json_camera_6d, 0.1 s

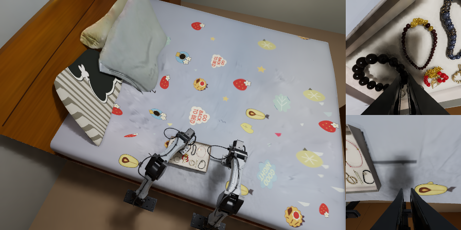R 348 319 1217, -2 44 90, 95 29 -13, 16. L 52 251 1347, -5 45 89, 71 64 -28, 14. Camera 1375, 0 -43 -90
{"right": {"position": [0.348, 0.319, 1.217], "rotation": [0.321, -0.848, 0.422, 0.947, 0.294, -0.128], "gripper": 0.016}, "left": {"position": [0.052, 0.251, 1.347], "rotation": [0.697, -0.623, 0.354, 0.715, 0.641, -0.279], "gripper": 0.014}}

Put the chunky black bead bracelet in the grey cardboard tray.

{"right": {"position": [0.348, 0.319, 1.217], "rotation": [0.320, -0.848, 0.423, 0.947, 0.294, -0.128], "gripper": 0.016}, "left": {"position": [0.051, 0.252, 1.350], "rotation": [0.695, -0.622, 0.361, 0.717, 0.639, -0.278], "gripper": 0.009}}
